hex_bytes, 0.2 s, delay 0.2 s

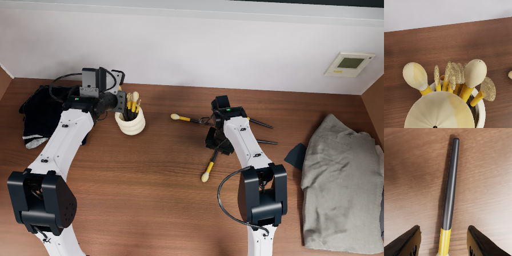R 111 839 363, -6 100 2, 94 7 -34, 39. L -234 715 501, 15 74 65, 98 -3 -20, 13. Camera 903, 2 88 47, 100 -2 0

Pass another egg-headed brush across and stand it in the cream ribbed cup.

80080386980080080091279B7FF862800800800E64
